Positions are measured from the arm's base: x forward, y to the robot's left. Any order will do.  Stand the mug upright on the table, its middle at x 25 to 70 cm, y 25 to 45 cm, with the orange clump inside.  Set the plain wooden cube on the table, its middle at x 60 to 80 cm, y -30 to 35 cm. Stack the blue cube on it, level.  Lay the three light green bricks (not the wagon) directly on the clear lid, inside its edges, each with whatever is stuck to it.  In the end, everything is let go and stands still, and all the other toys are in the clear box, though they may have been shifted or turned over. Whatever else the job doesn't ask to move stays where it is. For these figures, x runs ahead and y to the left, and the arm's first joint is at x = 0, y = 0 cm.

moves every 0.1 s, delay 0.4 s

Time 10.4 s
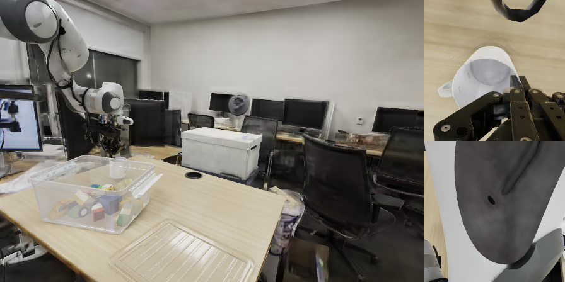C513 R390592477499600499406499533004e386469374

R497504502
R497503502
R497503501
R497503501
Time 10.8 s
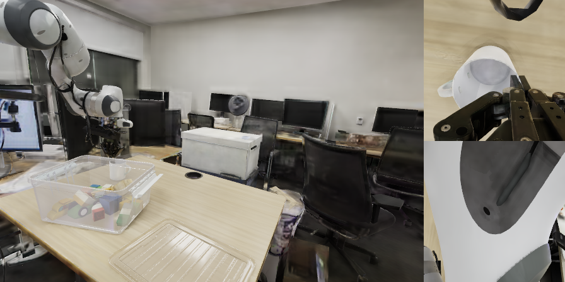C513 R389594479499600499406499533004e386472375

R497503501501498499526
R497503501501498499526
R497503501501498499526
R497499500500498499514
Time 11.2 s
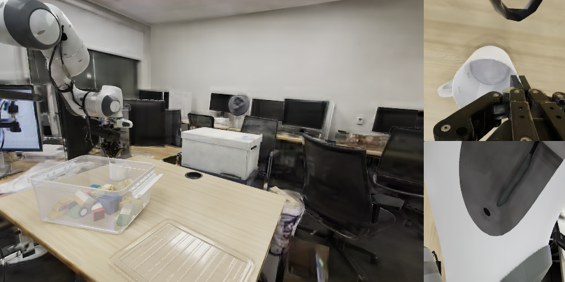C513 R389594479499600499406499533004e386472376

R498493500
R499489501
R501488500
R502490500
